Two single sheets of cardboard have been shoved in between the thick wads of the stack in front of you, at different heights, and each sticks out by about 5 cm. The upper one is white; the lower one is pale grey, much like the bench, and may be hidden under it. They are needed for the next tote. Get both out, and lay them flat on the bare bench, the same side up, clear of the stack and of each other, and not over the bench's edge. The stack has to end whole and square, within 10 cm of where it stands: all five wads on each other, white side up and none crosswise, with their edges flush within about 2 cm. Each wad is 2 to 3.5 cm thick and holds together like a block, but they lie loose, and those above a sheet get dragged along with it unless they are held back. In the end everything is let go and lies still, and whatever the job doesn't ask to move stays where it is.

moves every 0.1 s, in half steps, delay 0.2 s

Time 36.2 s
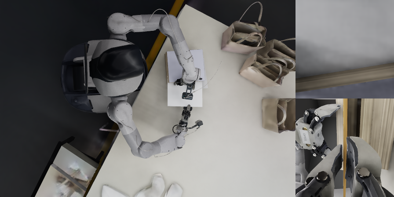C588 R591973241529499596500600501002e509927175 L581976273496596473401499511126e547900358

R509498469
R509500469
R507500473
R504500479
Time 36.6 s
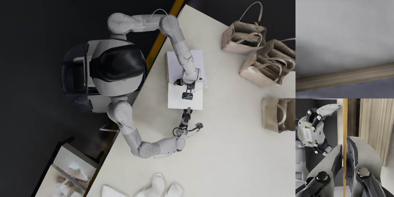C588 R592973237530500595500600500002e509927175 L581976273496596473401499511126e547900358

R504498483
R503498486
R505498485
R505498485
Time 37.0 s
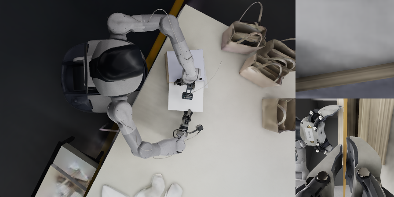C588 R592973234530500595500600500002e509927175 L581976273496596473401499511126e547900358

R505498485
R503500486
R501500488
R501500488
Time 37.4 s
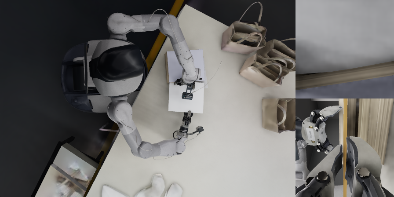C588 R592973232531500595500600500002e509927175 L581976273496596473401499511126e547900358

R501498488
R503500488
R503500490
R501500490
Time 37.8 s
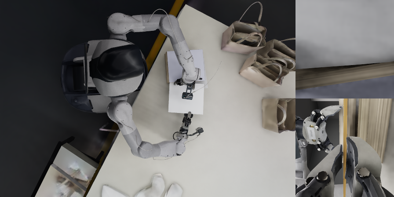C588 R592973230531500595500600500002e509927175 L581976273496596473401499511126e547900358

R501498490
R501498492
R502500496
hold
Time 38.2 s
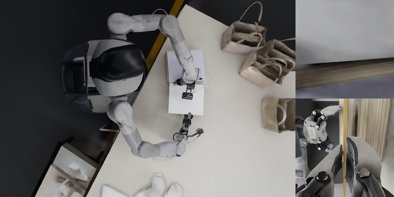C588 R592973229531500595500600500002e509928175 L581976273496596473401499511126e547900358

hold
R503498486
R503498474
R505500469500504500498
R505502473
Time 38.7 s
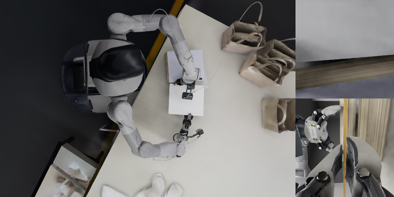C588 R593972226531500595500600500002e509928175 L581976273496596473401499511126e547900358

R507502475498508500498
R513502472498512500498
R511502471500514500498
R513502471500516500498
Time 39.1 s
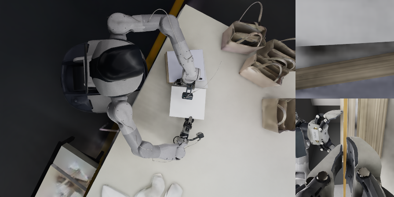C588 R595972221537500593500600500002e508928175 L581976273496596473401499511126e547900358

R513500471500514500498
R508498481500508500498
R510500481500510500498
R513500474500514500498
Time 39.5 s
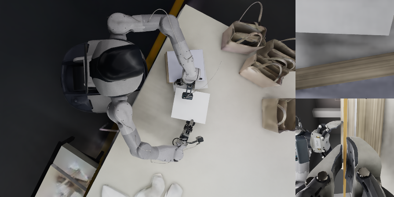C588 R597972216545500589500600500002e506927173 L581976273496596473401499511126e547900358

R513500471500516500498
R513500471500516500498
R511502473500514500498
R516502476498516500498
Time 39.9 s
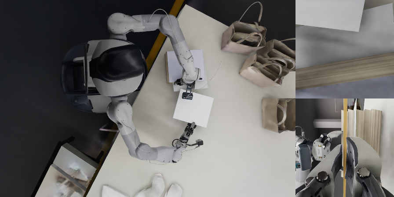C588 R600972211554500584500600501002e505926172 L581976273496596473401499511126e547900358

R520502478498520500498
R518502480500520500498
R514502484500516502498
R517506492498516502498
